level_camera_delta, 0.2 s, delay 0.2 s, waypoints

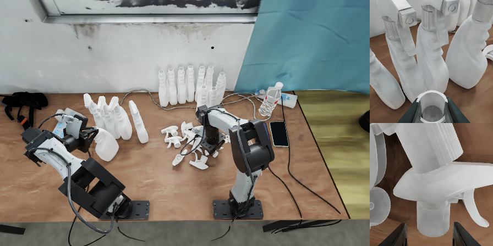R 140 852 402, 17 97 -15, 73 -1 69, 40. L -354 680 407, 40 47 79, 90 -3 -44, 20. Camera 899, 1 84 55, 100 -1 0

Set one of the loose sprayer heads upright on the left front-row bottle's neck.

R496515505503501502501 L497505502500500500480
